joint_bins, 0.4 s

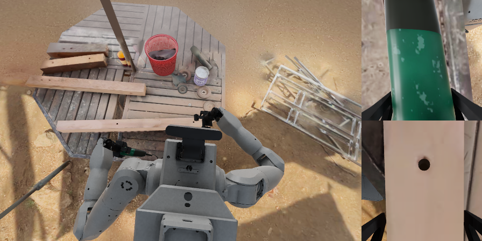R joints -21 -46 49 109 16 -35 71, 426 -96 65, -5 37 -93, 99 14 0, 89. L joints -51 29 30 -121 -30 -16 86, 158 425 39, -5 -34 -94, -99 12 1, 62. Camera -2 31 1299, 33 2 -94, 11 -99 2

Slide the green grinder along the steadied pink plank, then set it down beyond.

128 128 128 128 128 128 128 252 132 134 138 121 141 137 141 113
